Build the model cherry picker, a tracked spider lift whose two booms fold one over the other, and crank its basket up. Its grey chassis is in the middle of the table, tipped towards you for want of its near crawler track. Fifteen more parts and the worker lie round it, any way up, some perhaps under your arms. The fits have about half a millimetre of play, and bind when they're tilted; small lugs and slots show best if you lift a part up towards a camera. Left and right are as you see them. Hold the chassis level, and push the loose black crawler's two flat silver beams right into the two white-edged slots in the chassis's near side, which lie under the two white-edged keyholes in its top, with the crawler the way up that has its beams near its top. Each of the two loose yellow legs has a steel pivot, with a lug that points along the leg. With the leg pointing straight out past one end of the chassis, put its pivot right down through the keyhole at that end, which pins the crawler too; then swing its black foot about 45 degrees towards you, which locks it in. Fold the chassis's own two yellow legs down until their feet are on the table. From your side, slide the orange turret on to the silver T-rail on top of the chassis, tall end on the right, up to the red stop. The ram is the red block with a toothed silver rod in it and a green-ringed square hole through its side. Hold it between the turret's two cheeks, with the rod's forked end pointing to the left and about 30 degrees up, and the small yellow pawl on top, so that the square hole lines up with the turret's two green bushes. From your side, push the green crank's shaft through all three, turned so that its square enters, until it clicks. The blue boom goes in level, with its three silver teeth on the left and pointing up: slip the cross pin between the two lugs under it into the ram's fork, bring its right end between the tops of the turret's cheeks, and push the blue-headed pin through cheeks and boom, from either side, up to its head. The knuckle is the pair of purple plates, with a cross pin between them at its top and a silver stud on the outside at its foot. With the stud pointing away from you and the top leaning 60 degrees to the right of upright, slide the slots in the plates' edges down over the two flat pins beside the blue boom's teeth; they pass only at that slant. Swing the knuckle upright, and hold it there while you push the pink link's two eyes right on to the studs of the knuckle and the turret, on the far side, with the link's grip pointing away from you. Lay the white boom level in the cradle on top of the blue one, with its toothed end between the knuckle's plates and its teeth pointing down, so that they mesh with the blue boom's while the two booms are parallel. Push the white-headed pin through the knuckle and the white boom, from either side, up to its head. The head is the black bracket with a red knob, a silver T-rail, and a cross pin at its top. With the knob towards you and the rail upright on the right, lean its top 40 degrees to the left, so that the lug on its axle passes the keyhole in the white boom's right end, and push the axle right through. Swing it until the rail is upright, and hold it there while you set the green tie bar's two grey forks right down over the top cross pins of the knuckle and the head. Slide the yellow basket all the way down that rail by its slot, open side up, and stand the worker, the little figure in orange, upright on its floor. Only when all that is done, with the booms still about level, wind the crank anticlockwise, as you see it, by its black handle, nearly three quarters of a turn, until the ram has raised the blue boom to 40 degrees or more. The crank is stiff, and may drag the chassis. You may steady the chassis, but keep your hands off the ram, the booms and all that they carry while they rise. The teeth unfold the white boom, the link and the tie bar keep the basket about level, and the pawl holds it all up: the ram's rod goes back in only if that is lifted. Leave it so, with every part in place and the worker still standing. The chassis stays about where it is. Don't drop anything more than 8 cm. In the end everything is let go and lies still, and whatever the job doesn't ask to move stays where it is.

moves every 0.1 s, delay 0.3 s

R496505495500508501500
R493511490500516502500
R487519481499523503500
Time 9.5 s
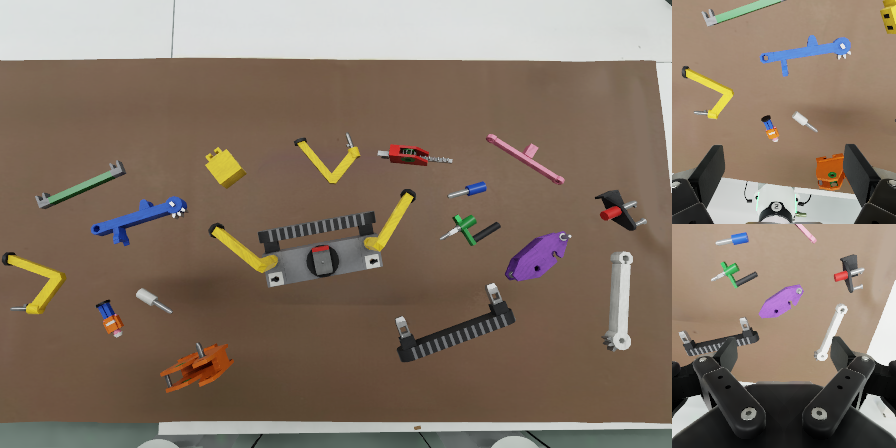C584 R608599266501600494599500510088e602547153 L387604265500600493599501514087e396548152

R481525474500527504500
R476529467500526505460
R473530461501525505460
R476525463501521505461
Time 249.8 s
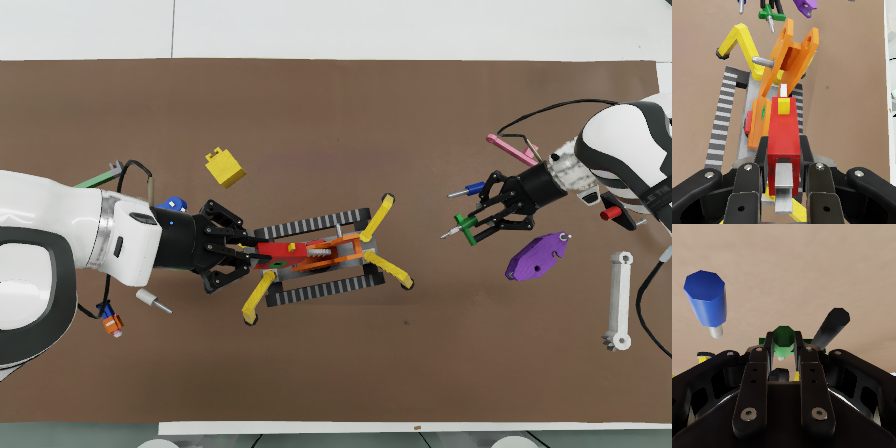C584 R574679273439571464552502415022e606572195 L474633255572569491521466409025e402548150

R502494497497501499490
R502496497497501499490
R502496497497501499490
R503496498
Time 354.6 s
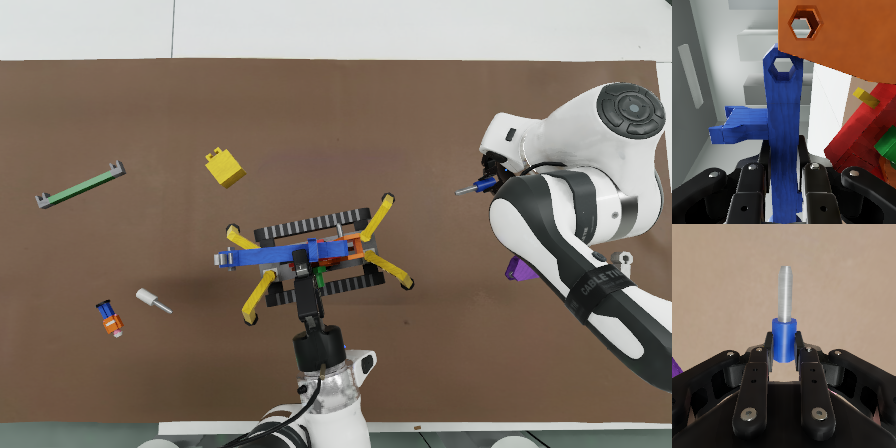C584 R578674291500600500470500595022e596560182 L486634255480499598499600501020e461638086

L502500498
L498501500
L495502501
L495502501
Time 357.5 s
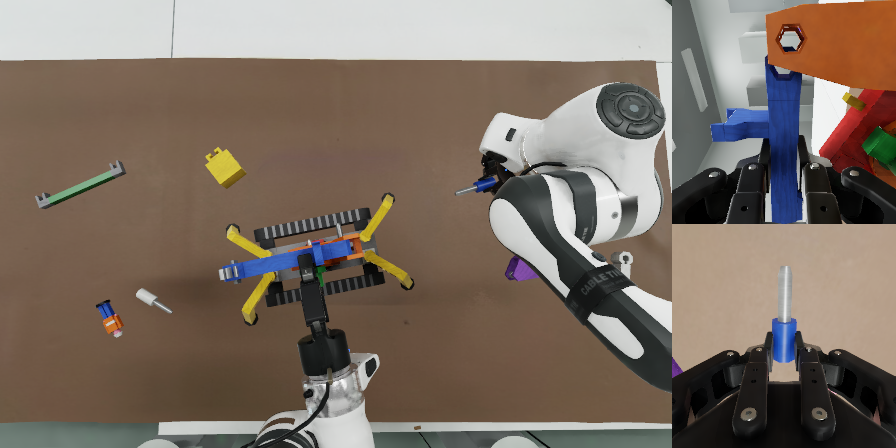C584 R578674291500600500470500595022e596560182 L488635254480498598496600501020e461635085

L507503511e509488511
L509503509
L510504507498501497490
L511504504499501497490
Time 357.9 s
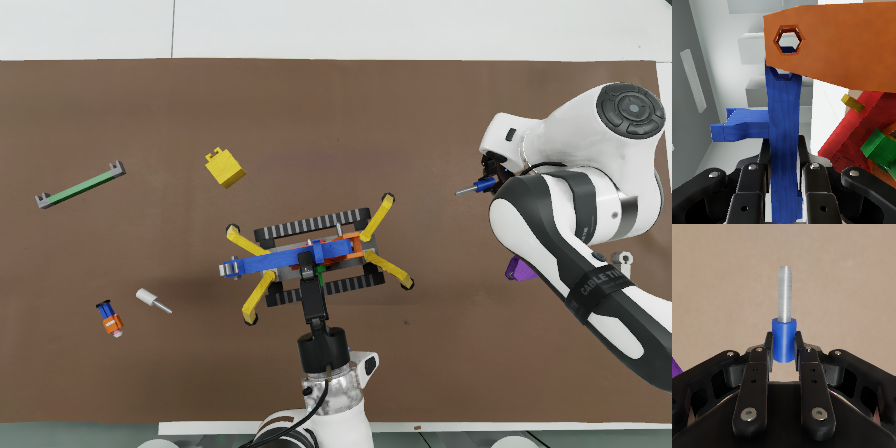C584 R578674291500600500470500595022e596560182 L488635255481498598496600501020e462633086

L512504502
L511503502e503492504
L509503502e503492504
L508502502
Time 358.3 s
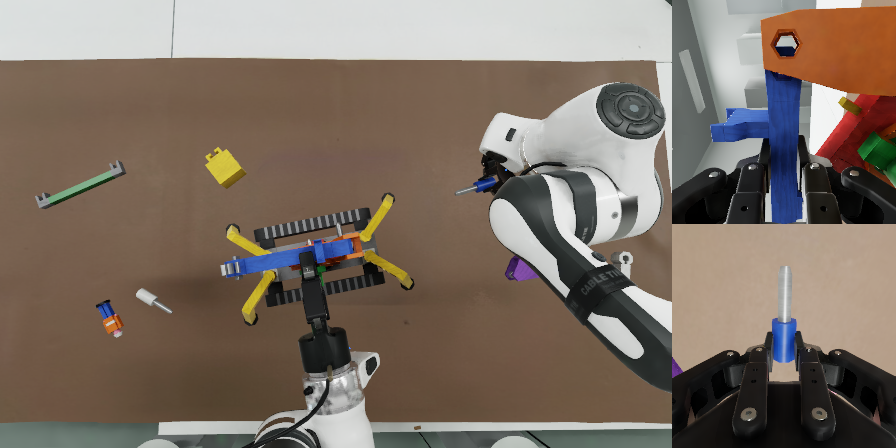C584 R578674291500600500470500595022e596560182 L489636255481499598497600500020e462631086

L507502503
L507502503
L507502503
L507502503
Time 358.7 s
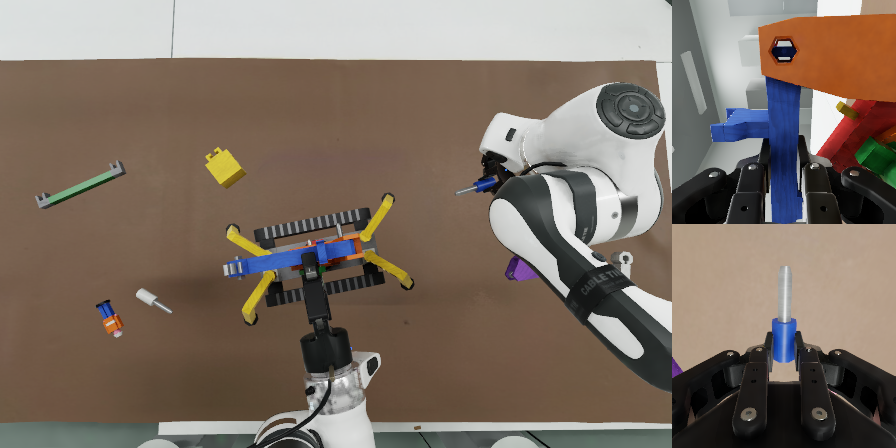C584 R578674291500600500470500595022e596560182 L489636255482499598497600501020e462630086

L505501502
L503501502
hold
hold
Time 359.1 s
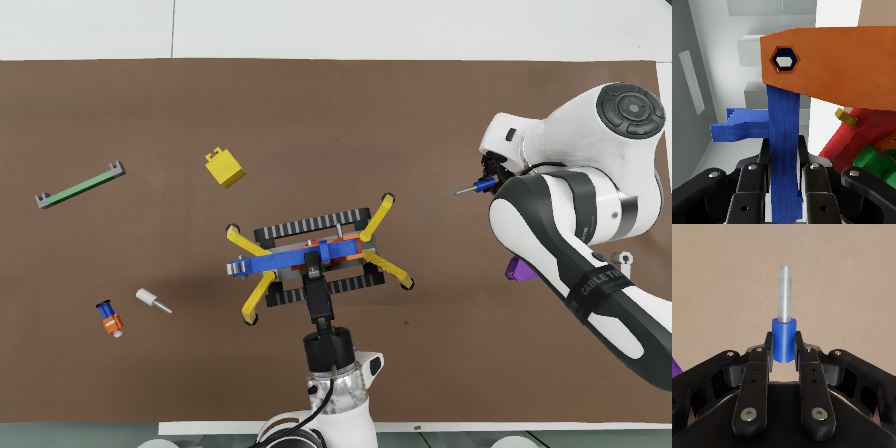C584 R578674291500600500470500595022e596560182 L491636255482499598499600500020e462629086

L498499500
L498499500
L498499500
L498499500
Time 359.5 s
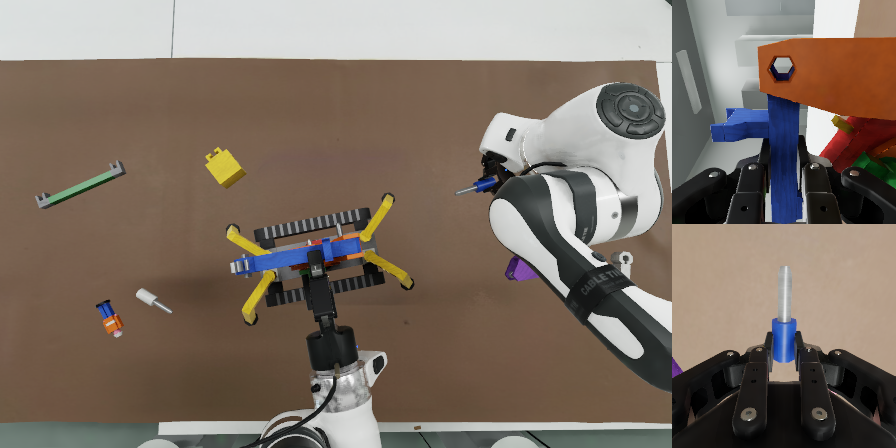C584 R578674291500600500470500595022e596560182 L492637255482500598499600500020e463629087

L498499500
L498499500
L498499500
L498499500
L498499500
L498499499
L498499499
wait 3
R495497495500508504490
R491495489499515507490
R484491481497522510490
R481487474497526510490
R477482464496527510490
R474478456496527509490
R479481460497520506490
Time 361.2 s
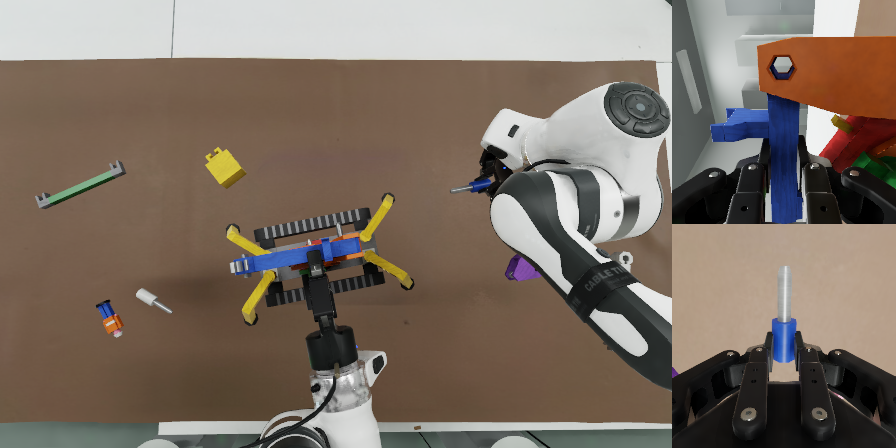C584 R574673289492600498485501599022e596559181 L492637255482500598499600500020e463629087

R478480457496519505490
R476480455496520506490
R477482457496519506490
R476481455496519505490
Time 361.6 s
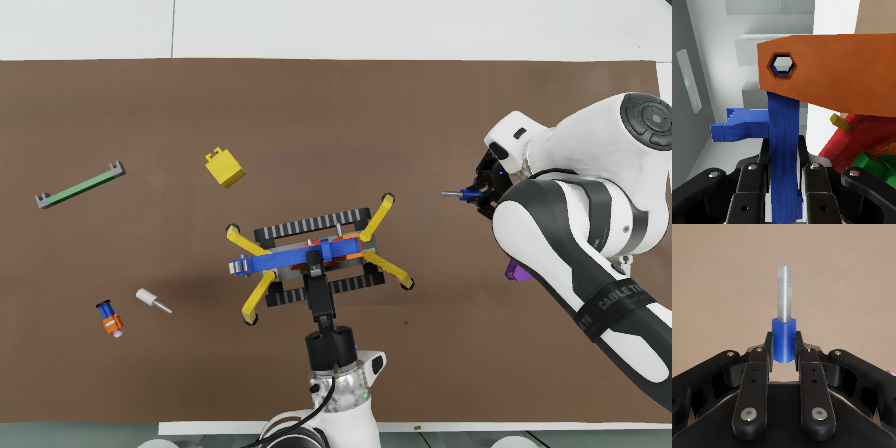C584 R567669282485599497507504600022e596556175 L491636255482500598499600500020e463629087

R475480453496519505490
R474480452496519505490
R473479451495519505490
R473479450495520505490
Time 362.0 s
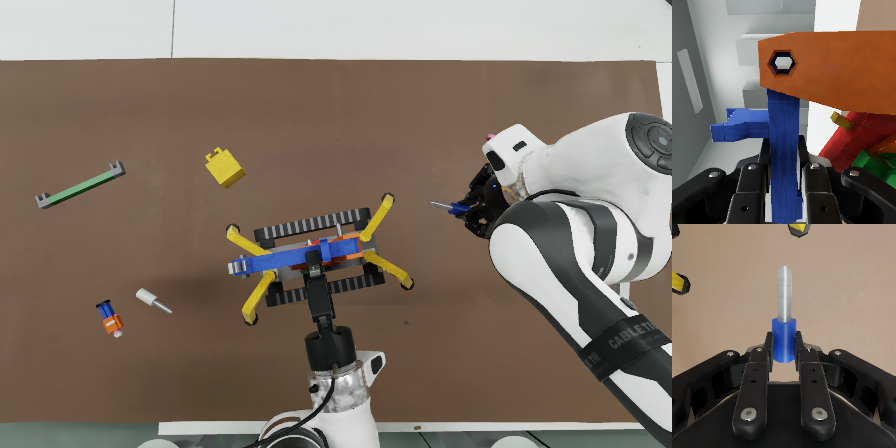C584 R559665273480598496524509597022e595553168 L491636255481500598499600500020e463629087

R474479451495520505490
R473479451495520505490
R474479451494520506490
R475480453494519506490
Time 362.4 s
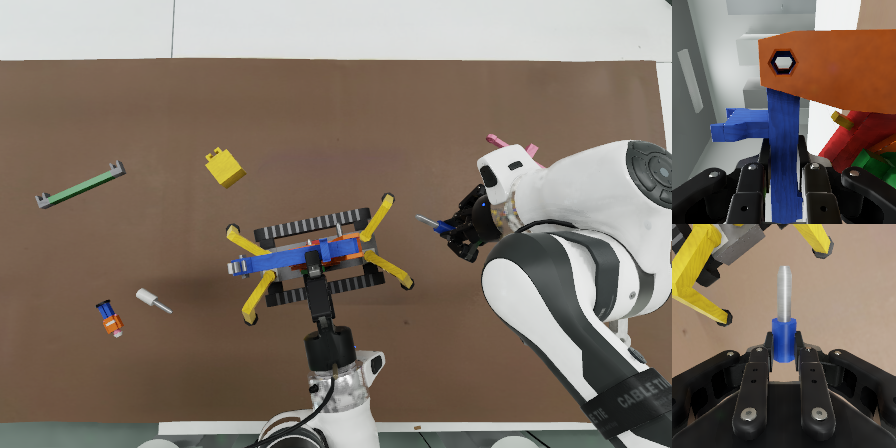C584 R550659263474596495540516590022e595549160 L491636255481499598499600500020e463629087

R475480453493519506490
R474480454493520506490
R477482457493518506490
R476482458492519507490
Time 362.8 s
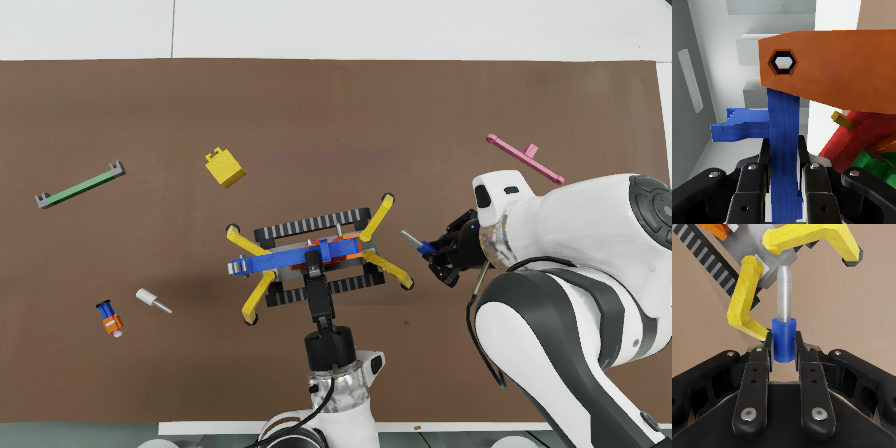C584 R540654253468594493554524581022e595547151 L491636255481499598499600500020e463629087

R476482458491520509490
R482485464493517507490
R482485465492518509490
R480484464490519511490
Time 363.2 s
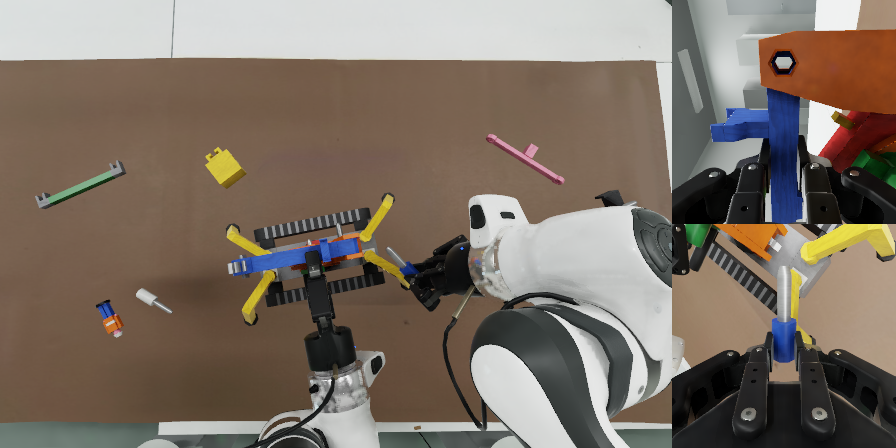C584 R530648243459591491564535568022e595546144 L491636255482499598499600500020e463629087

R479484466487520514490
R480484468486519515490
R484486473485518516490
R487488477485517517490
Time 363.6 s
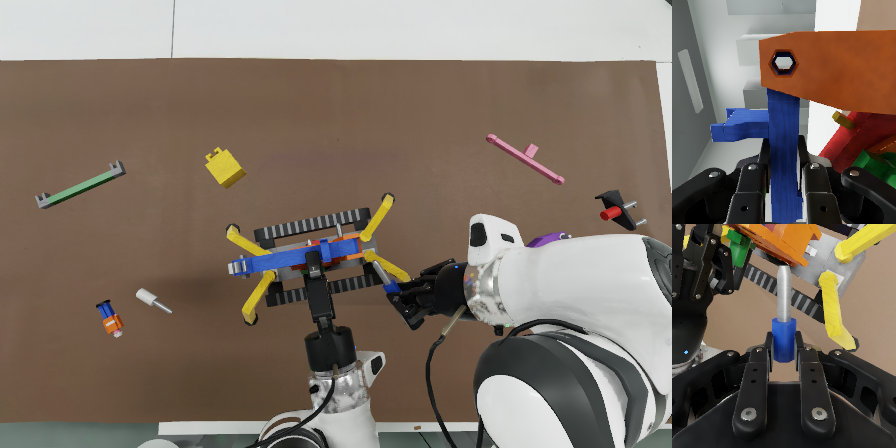C584 R522644236448584490569549553022e596545139 L491636255482499598499600500020e463629087

R490490481484516518490
R492491484484515519490
R493492488484513520490
R494494492484512520490
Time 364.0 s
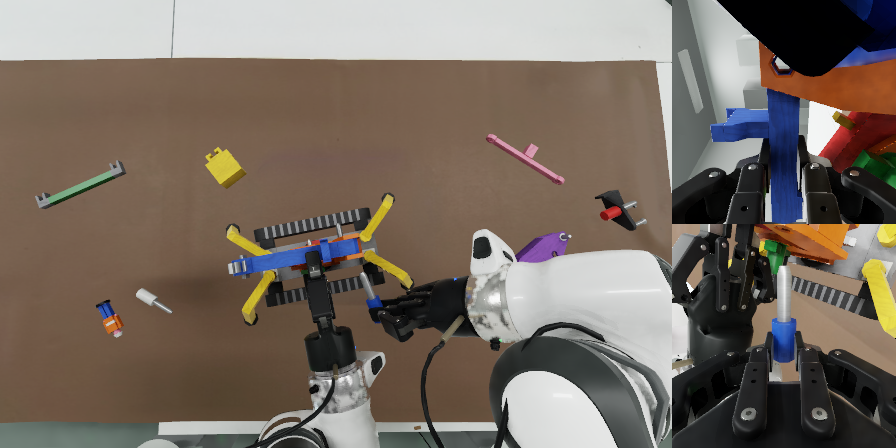C584 R515640231431572486565568533022e597545137 L491636255482499598499600500020e463629087

R496498499489508515490
R497502505493505509490
R497504508497503504490
R496503509498502503490
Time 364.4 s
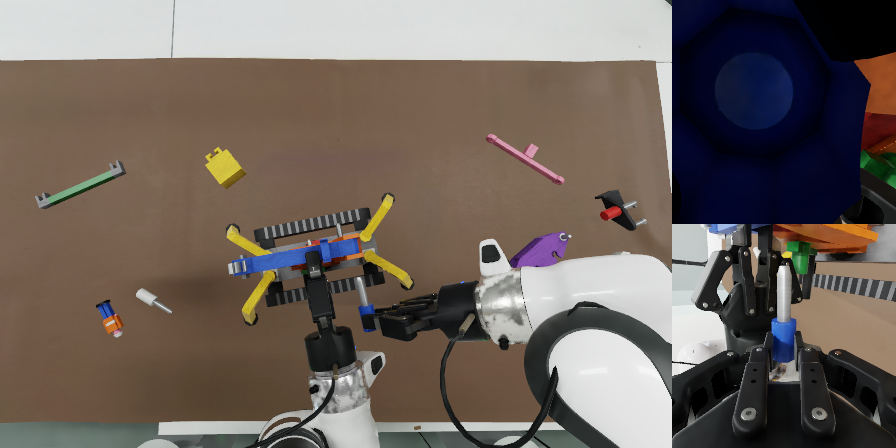C584 R512636229417554485552584515022e598545138 L491636255482499598499600500020e463629087

R495502510498502502490
R495501511498502502490
R496502511498502502490
R497502509498502502490
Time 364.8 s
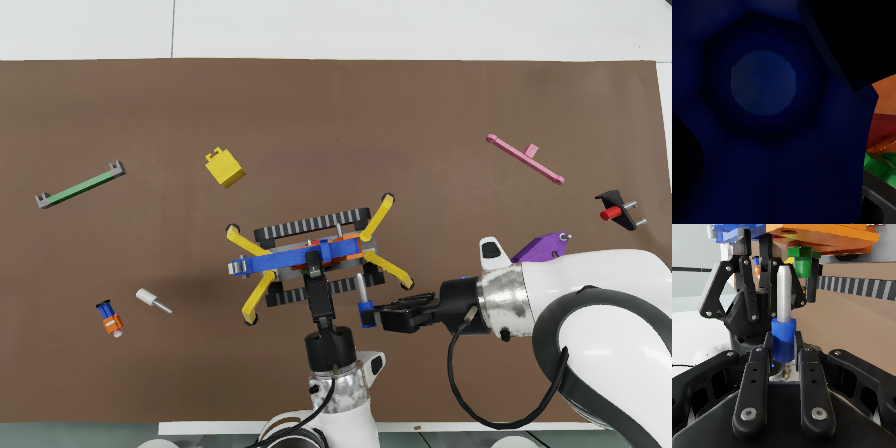C584 R511636231416552485550585512022e597545141 L491636255482499598499600500020e463629087

R498502506498502502490
R498502504498502502490
R499502503499502502490
R499502502
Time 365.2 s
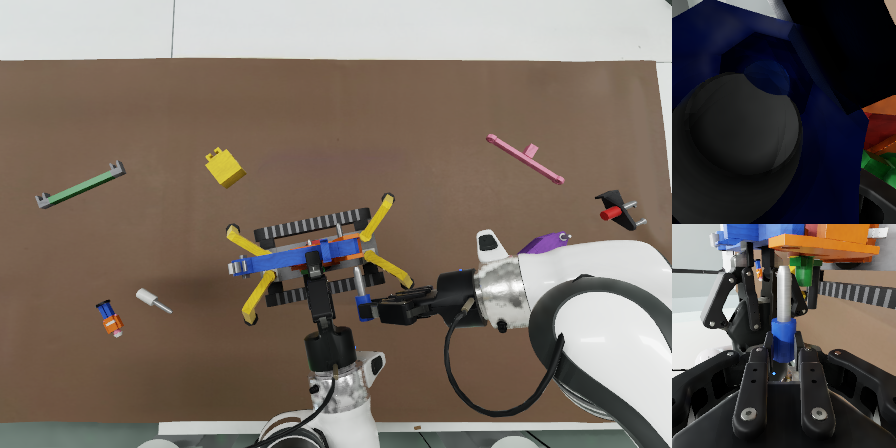C584 R511636233416551485550586512022e597546143 L491636255482499598499600500020e463629087

R499502502
R500503501
R501503500
R501502500
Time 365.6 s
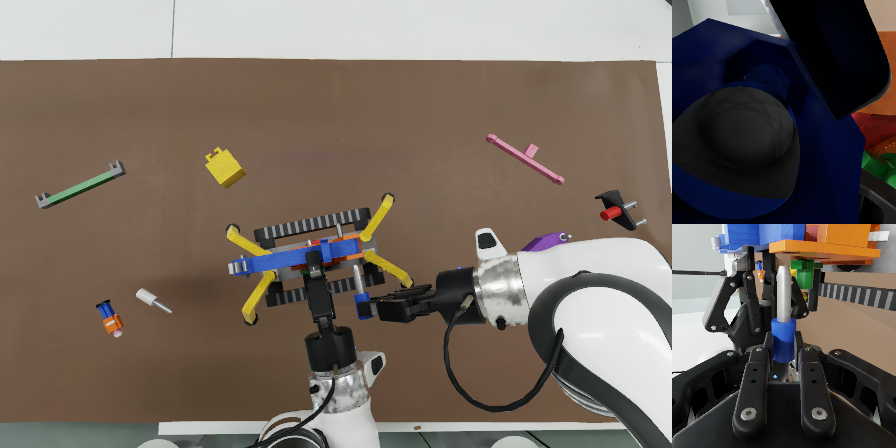C584 R510636234415550485549586511022e597546144 L491636255482499598499600500020e463629087

R502502499
R502501499
R502501499
hold
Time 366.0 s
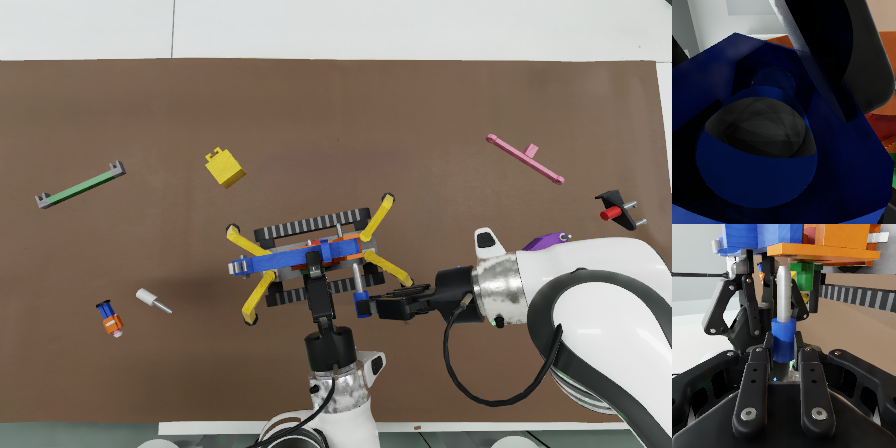C584 R510636234414549485548587510022e597546144 L491636255482499598499600500020e463629087

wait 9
R500498499
R500498499
R500498499
R500498499
R500498499
L501501501
L502501501
L502501501
L502501501
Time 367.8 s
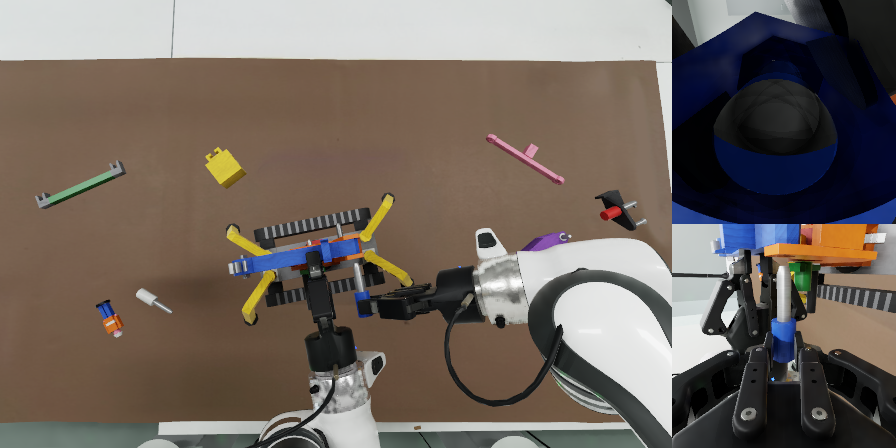C584 R510637234414550486549587511022e597546144 L491636255482499598499600500020e463629087

Le501493501
Le501493501
hold
hold
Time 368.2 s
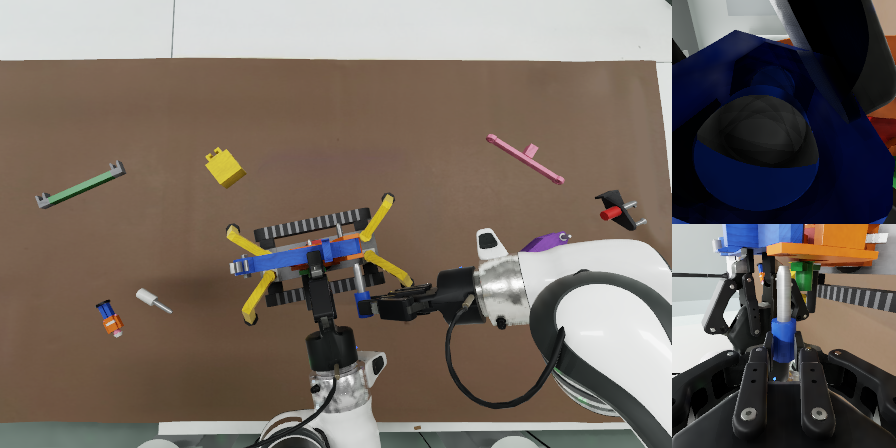C584 R511636234414550486548587511022e597546144 L492636255482499598499600500020e463629087

hold
R500501502499499499490
R499501503498498499490
R499501503498498499490
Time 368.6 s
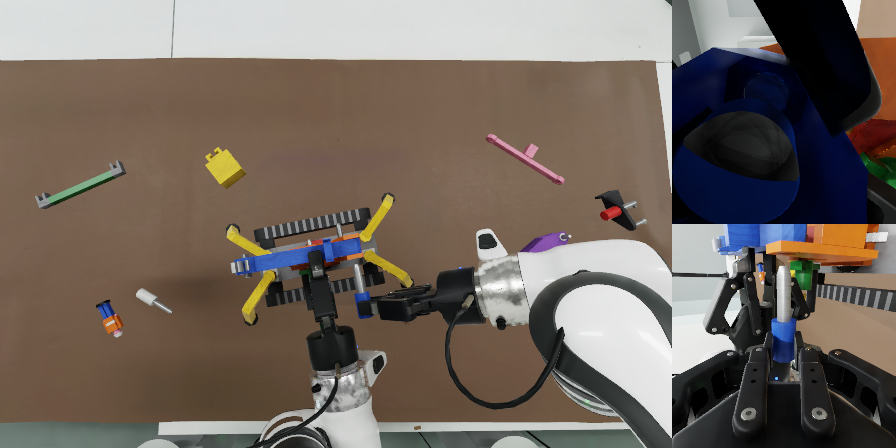C584 R510637234414550486549587511022e597546144 L492637255482499598498600501020e463629087

R499501503498497499490
R499501503498497499490
R499501503498497499490
R499502503
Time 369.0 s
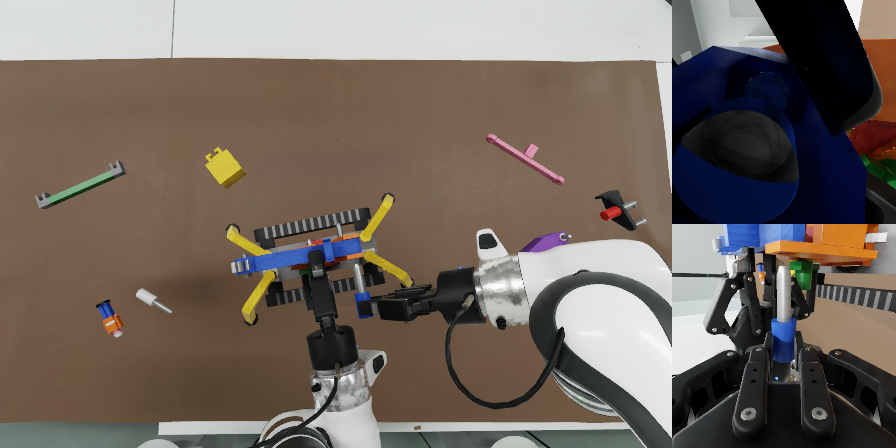C584 R511637234414550486549587511022e597546144 L492636255482498598498600501020e463629087

R500504504
R500505504
R500505503
R500504502
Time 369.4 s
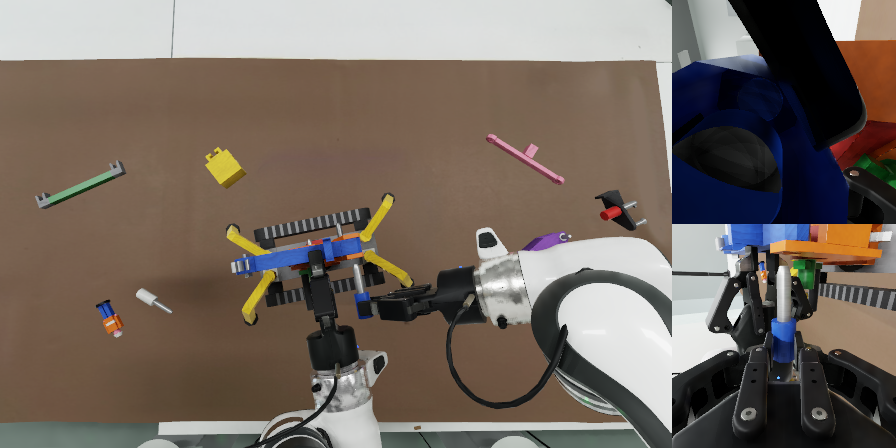C584 R510636234415550484548587511022e597546144 L492636255482500598499600500020e463627087

hold
hold
R501498499
R501498498
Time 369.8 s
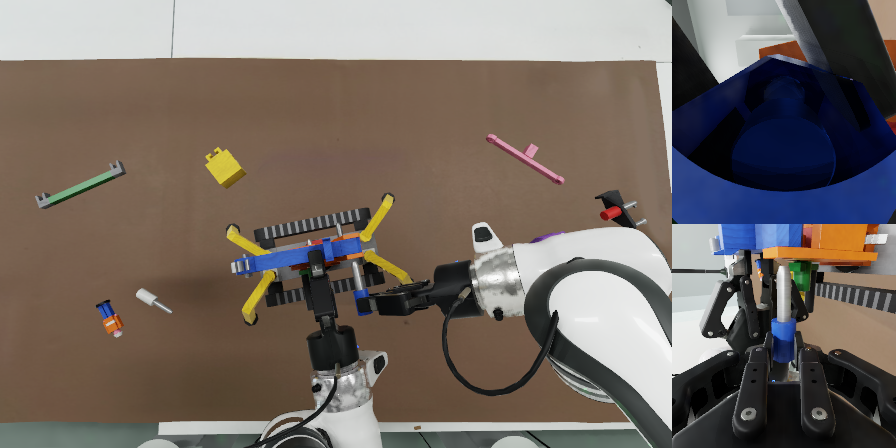C584 R510637235415550483549587510022e596546147 L492636255482500598499600500020e463627087

R501498498
R501498498
R501498498
R501498498
R501498498
R501498498
R501498498
R501498498
R501498498
R501499498
R501500498
R501501498
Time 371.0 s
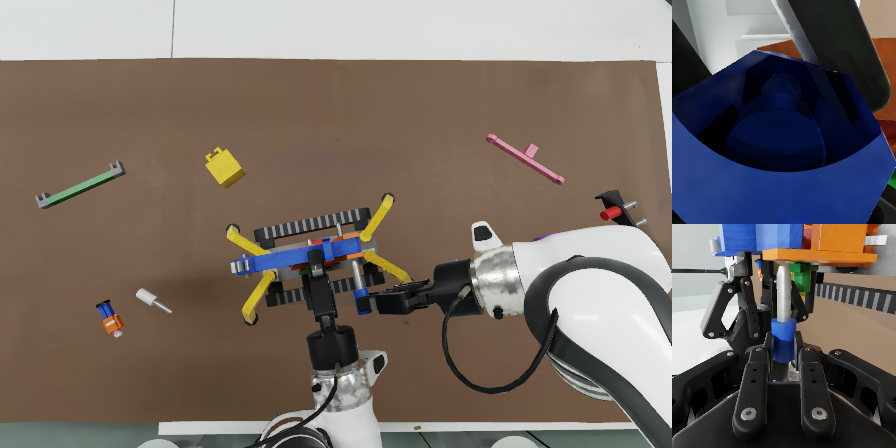C584 R510637235415550483549587511022e596546147 L492637255482500598499600500020e463627087

R501502498
R500502498
R500502498
hold
hold
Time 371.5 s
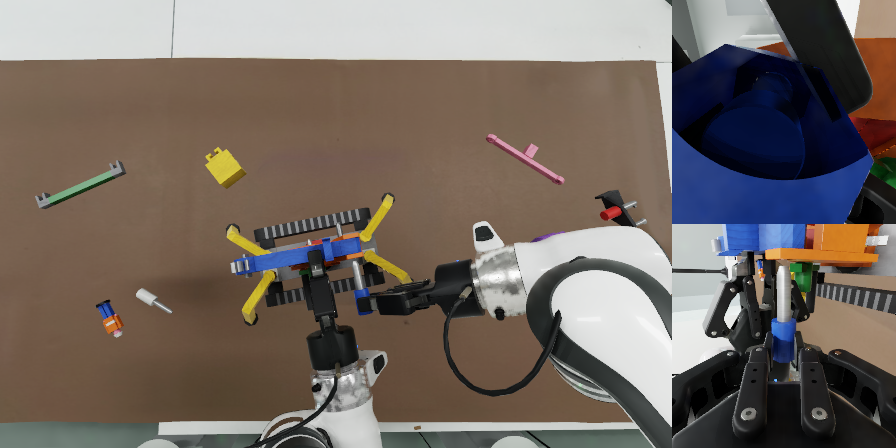C584 R510637235415550483549587511022e596546146 L492637255482500598499600500020e463627087

hold
hold
hold
hold
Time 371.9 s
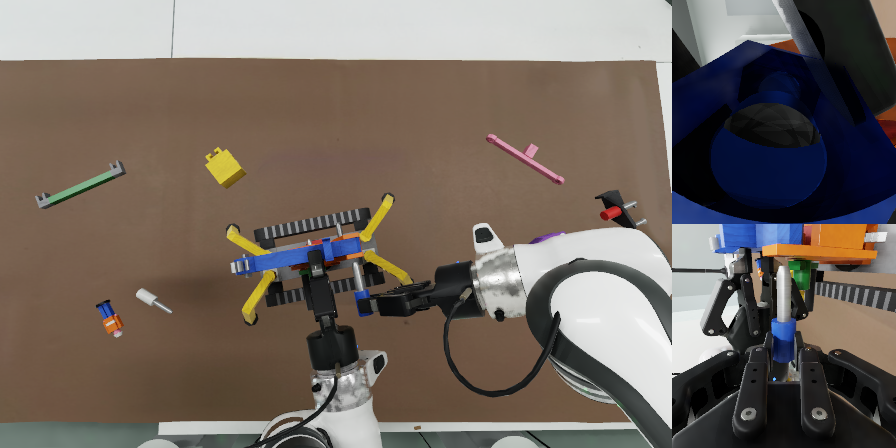C584 R511637235415550483549586510022e596546146 L492637255482500598498600500020e463627087

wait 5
R499500503
R499500506
R498500507
R498500509
R497500510
R497500512
R496500511
R496500510
R496501509
R496502509
R496502509
R496502509
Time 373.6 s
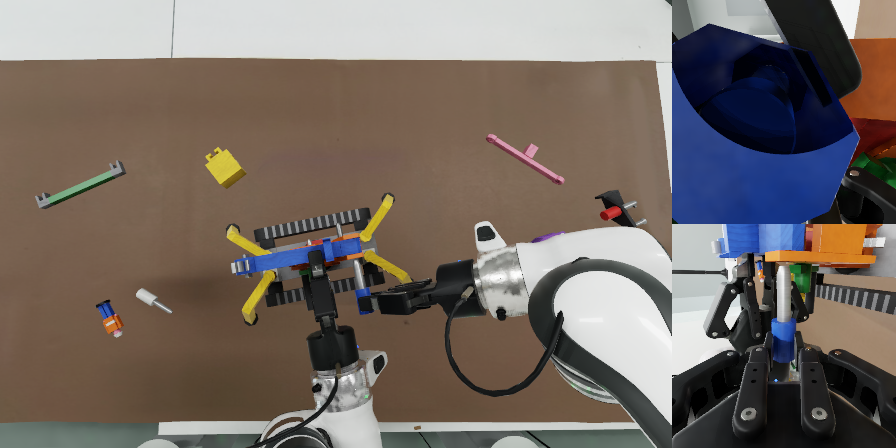C584 R511636236415550483549586511022e596546146 L492637255482500598498600500020e463627087

R496502508
R497504507
R497504505
R498502504
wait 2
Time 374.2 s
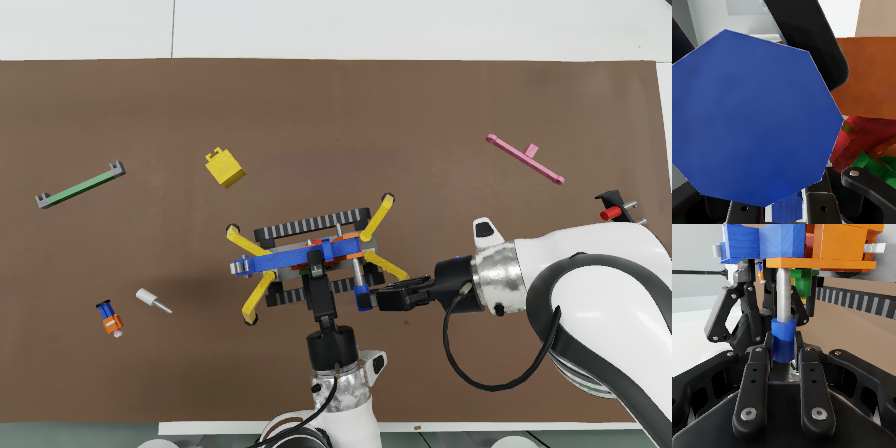C584 R510637238415550483549586511022e596546148 L492637255482499598499600500020e463627087

R500499498
R500499498
R500499499500499500490
R500499501500498500490
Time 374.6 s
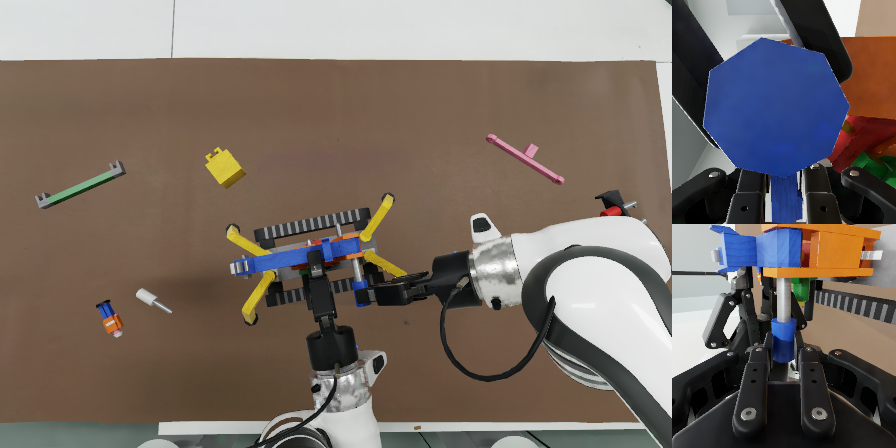C584 R510637238415550483549586511022e595547149 L492637255482499598499600500020e463627087

R500500503501498501490
R499500504502499503490
R499499506502502503490
R498498508502504503490
R498497510500504502490
R498495512499505502490
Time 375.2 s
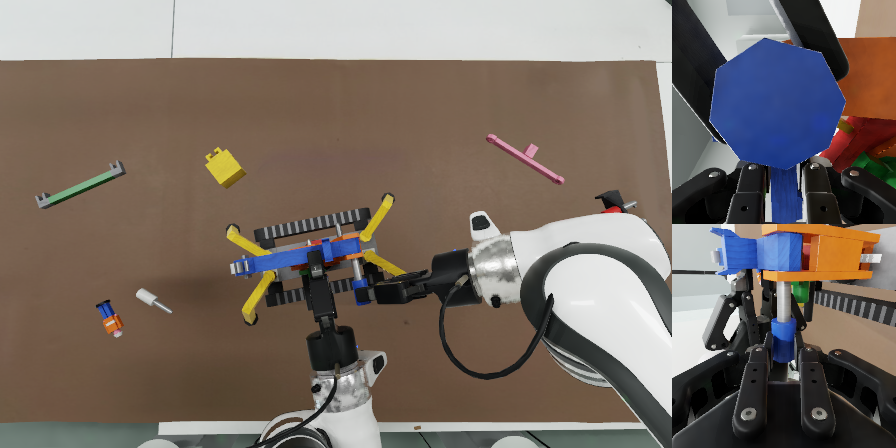C584 R510637239416551483549586512022e595547150 L492637255482499598499600500020e463627087

R499494514499503501490
R500494516499502500490
R501495516501500500490
R502497515503499500490
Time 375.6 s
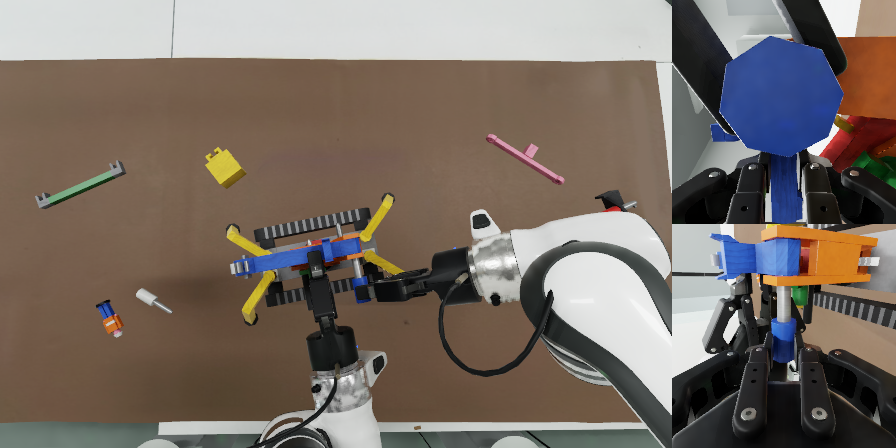C584 R510637240416551483550586510022e595547151 L492636255482499598499600500020e463627087

R502497513504500501490
R501498511505501501490
R500498510504503502490
R499497511504504503490
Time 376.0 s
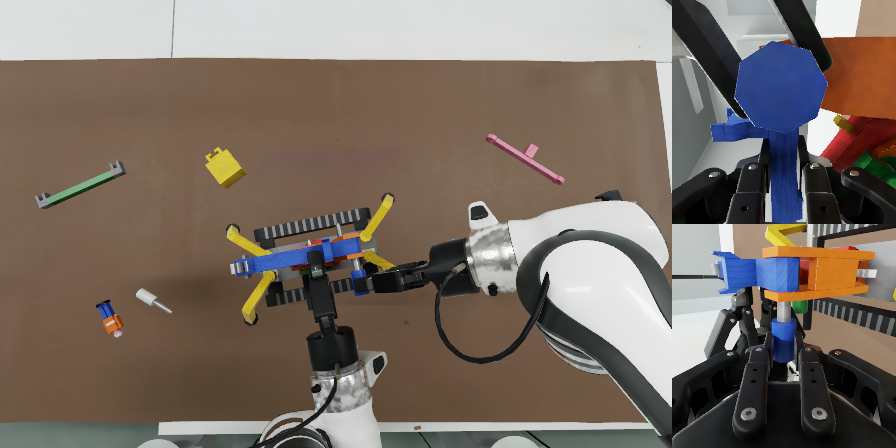C584 R509637243416552483550586511022e595547153 L492636255482499598499600500020e463627087

R499496513502504503490
R498495515499504504490
R499495514499504504490
R499495516499503504490
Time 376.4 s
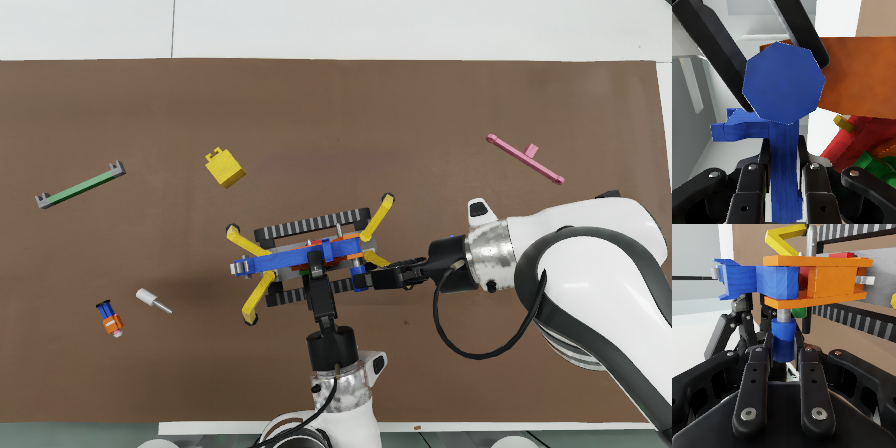C584 R509637244416552484551585511022e594548154 L492636255482499598499600500020e463627087

R500495515500501503490
R500495516500501503490
R500496515501501502490
R501496512
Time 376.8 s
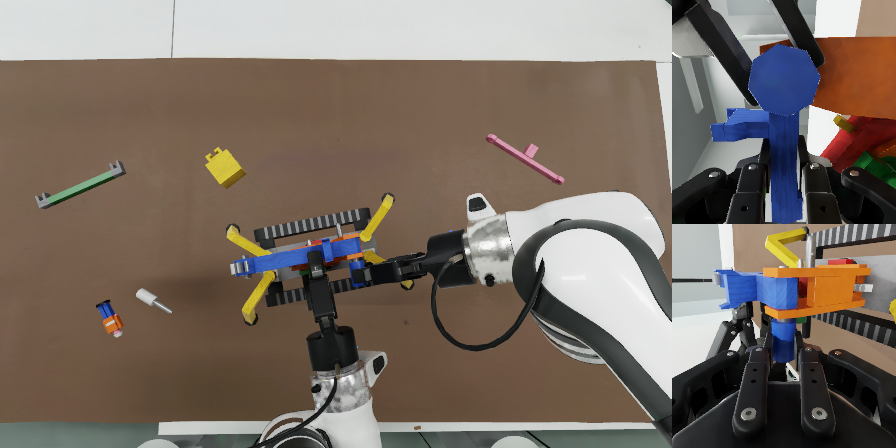C584 R508637247416552484551586511022e594548155 L492636255482499598499600500020e463627087

R501496512502502502490
R501496512502502501490
R501496512502502501490
R501496512502502501490
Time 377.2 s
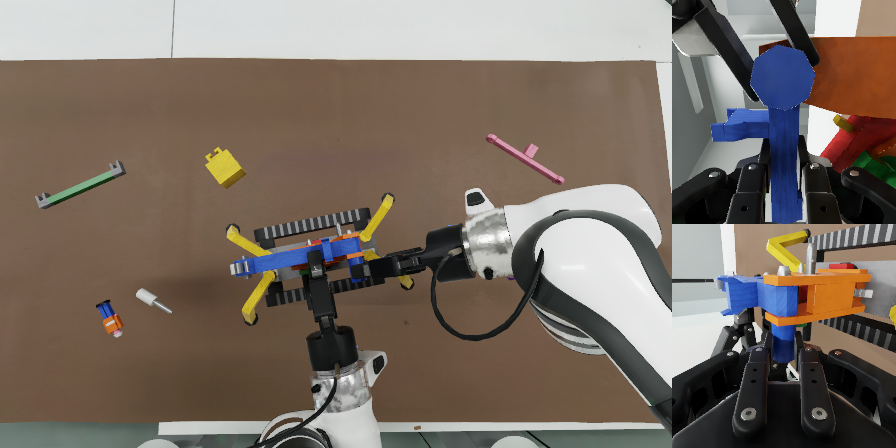C584 R508637248416551484550586511022e594548157 L492636255482499598499600500020e463627087

R501496512502502501490
R501496512502502501490
R501496512502502501490
R500498506501501501490 L500500500
R500500500500500500490 L500499499
R500500500500500500515 L500499499500500500514
R500500500500500500515 L500499499500500500509
R500500500500500500515 L500499499500500500509
R500500499500500500510
R500501498
R501502498
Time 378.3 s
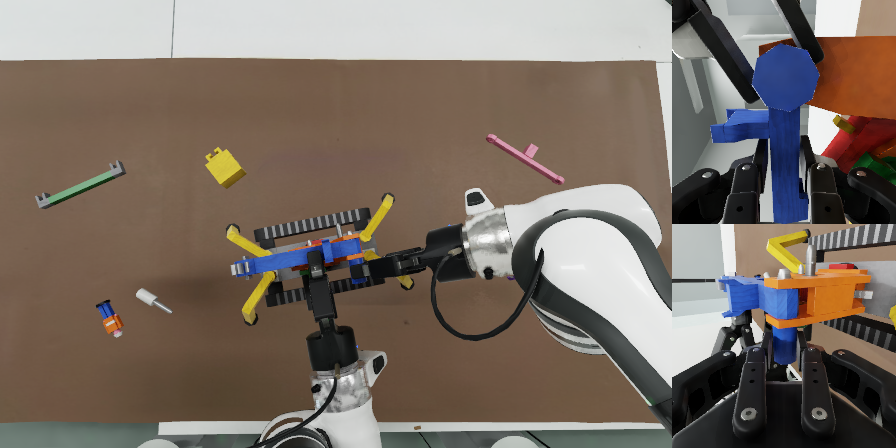C584 R508637248415551484550586511037e594548157 L492636255482499598499600500031e463627087

R501501498
R501501498
R501501498
R501501498
R501501498
R501501498
R509495500 L501500490
R518490501 L503500481
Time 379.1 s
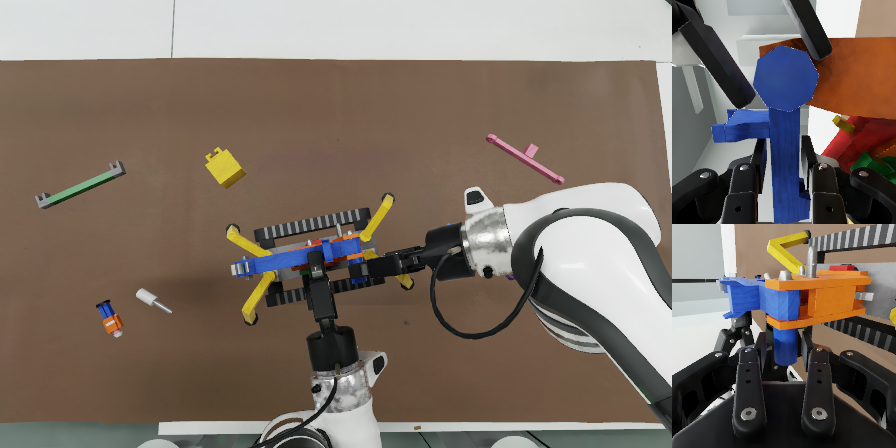C584 R508637248415551484550586511037e594549157 L492636255482499598499600500029e463627087

R530483503 L504500467e479485475
R538475504500500499500 L503500457e472480468
R533474504 L501502462
R529475502500502491500 L495502468494500490500
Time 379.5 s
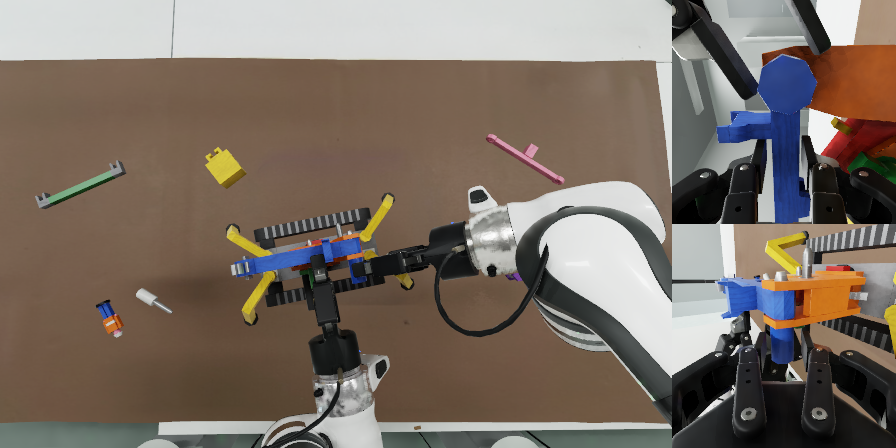C584 R511637249416551483550586510037e595548157 L494636252482499598498600501029e460627084

R526480499500504483500 L487503476490501483500
R523484497500506477500 L480503484486502477500
R521485498501507475500 L477505487483502474500
R522488498501509475500 L475507490481502472500
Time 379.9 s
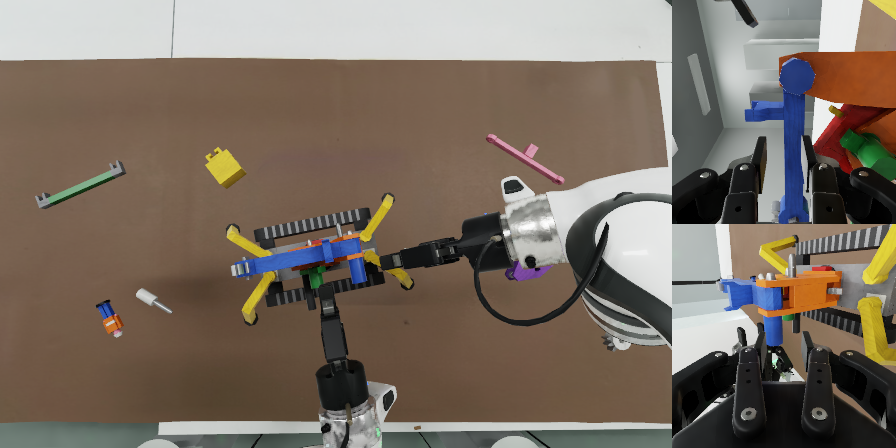C584 R522633251420557483557582508037e596548154 L496633241484498599502600503029e453623076

R524491498501510475500 L473509491480502472500
R529495498501511476500 L471509491480502472500
R533497498500512477500 L469509491480501472500
R539500498500514478540 L467509491480500473500
